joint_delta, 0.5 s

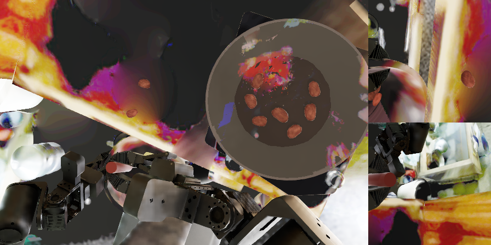R joints -66 -42 43 -123 -78 61 33, 337 62 314, -15 88 -45, 98 8 -17, 17. L joints 33 21 9 -148 78 73 55, 255 194 -24, 49 -10 -87, -2 -99 11, 10. Camera 495 -97 801, -8 14 -99, 32 -93 -16

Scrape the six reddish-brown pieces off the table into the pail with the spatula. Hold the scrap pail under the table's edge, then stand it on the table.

R469572513546526514405483 L546582586517516456419490
